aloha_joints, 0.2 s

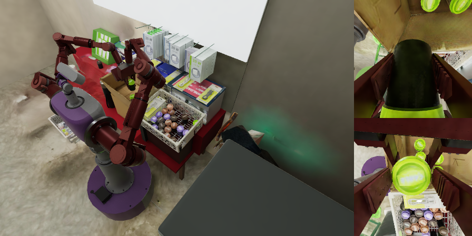R joints 31 106 -11 -52 129 82 -17, 425 122 312, 2 20 -98, 99 -11 0, 50. L joints -31 49 20 -107 -140 58 -130, 425 129 257, -11 -61 -79, 98 -19 0, 42. Camera -185 -802 1137, 50 41 -76, 63 -77 0
[-0.538, 0.847, 0.342, -1.864, -2.450, 1.004, -2.276, 0.46, 0.534, 1.854, -0.189, -0.916, 2.243, 1.430, -0.300, 0.54]

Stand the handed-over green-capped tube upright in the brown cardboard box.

[-0.538, 0.847, 0.342, -1.864, -2.450, 1.004, -2.276, 0.38, 0.538, 1.855, -0.185, -0.911, 2.244, 1.436, -0.302, 0.61]
